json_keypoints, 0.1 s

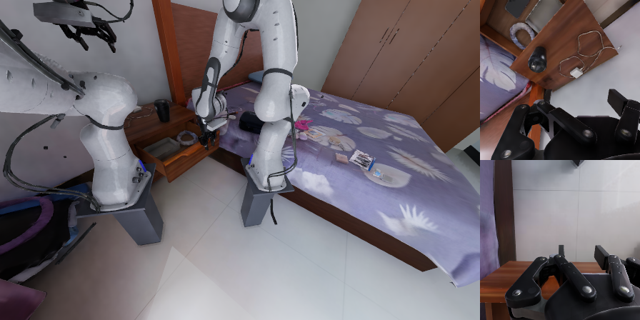R 284 -59 -54, -15 -14 -98, -71 71 0, 55. L 350 365 397, 48 -2 -87, 0 100 -2, 88. Camera -507 3 538, 71 -25 -65, -22 -97 12
{"right": {"points": [301.6, -42.1, 62.9, 310.2, -85.9, -54.5, 257.6, -33.0, -54.4]}, "left": {"points": [292.2, 367.4, 501.7, 350.1, 419.4, 395.5, 350.5, 311.0, 397.9]}}

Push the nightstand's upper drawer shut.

{"right": {"points": [313.6, -29.1, 63.2, 323.3, -71.9, -54.5, 271.1, -19.4, -54.6]}}
